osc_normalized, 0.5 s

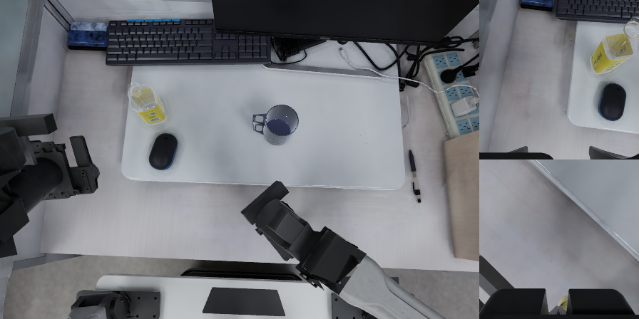R 168 -81 97, 22 25 -94, 66 -75 -4, 0. L 287 333 217, 55 5 -84, 9 -100 0, 74. Camera 200 17 807, 20 0 -98, 1 -100 0

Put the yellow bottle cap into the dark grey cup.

[0.051, 0.003, 0.023, 0.012, 0.013, -0.034, 1.00, 0.002, 0.000, 0.001, 0.000, 0.000, 0.000, -0.99]
